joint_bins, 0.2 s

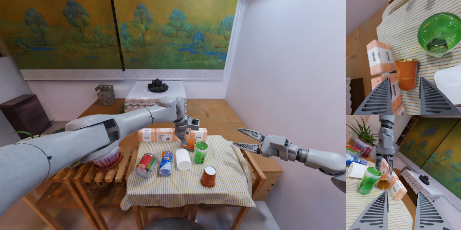R joints -40 -66 -67 -48 49 63 36, 449 -332 172, 68 71 -18, 66 -49 58, 74. L joints 7 11 73 -67 18 33 -57, 537 -72 86, 38 -26 -89, -87 21 -44, 71. Base. Camera -120 30 646, 86 -2 -51, -2 -100 1

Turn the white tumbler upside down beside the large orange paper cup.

128 128 128 128 128 128 128 159 128 108 130 172 126 106 141 152 128 128 128
